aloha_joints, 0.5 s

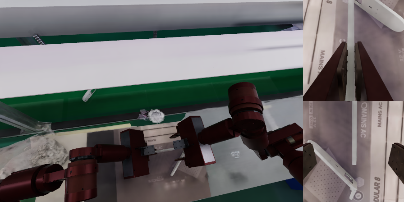R joints 155 -73 -121 -119 65 121 -23, 328 -163 109, 0 34 -94, 100 0 0, 74. L joints 33 95 -13 -103 -36 71 1, 330 -76 76, -1 -65 -76, -100 0 1, 5. Base. Head -10 64. Camera 273 -14 655, 42 -15 -89, -17 -98 8
[0.572, 1.652, -0.222, -1.793, -0.627, 1.241, 0.011, 0.06, 2.710, -1.281, -2.120, -2.072, 1.128, 2.105, -0.393, 0.99, 0.000, 0.000, 0.000, -0.177, 1.117]

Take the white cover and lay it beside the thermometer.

[0.572, 1.653, -0.229, -1.785, -0.627, 1.242, 0.011, 0.00, 2.667, -1.317, -2.051, -2.074, 1.083, 2.165, -0.452, 1.00, 0.000, 0.000, 0.000, -0.176, 1.117]
